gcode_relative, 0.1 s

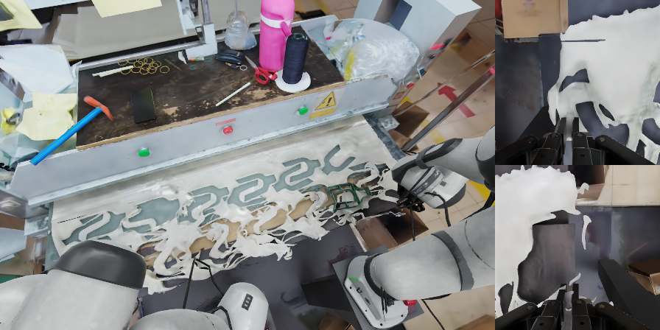R 201 -525 76, -1 -1 -100, -100 -1 1, 10. L 206 640 65, -1 -2 -100, 100 1 -2, 10. Camera 79 181 1010, 46 -15 -88, -31 -95 0

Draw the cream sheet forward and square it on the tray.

T1 G91 G1 X0.0 Y0.0 Z0.0 A0.0 B0.0 C0.0 S0.0
T2 G91 G1 X0.0 Y0.0 Z0.0 A0.0 B0.0 C0.0 S0.0
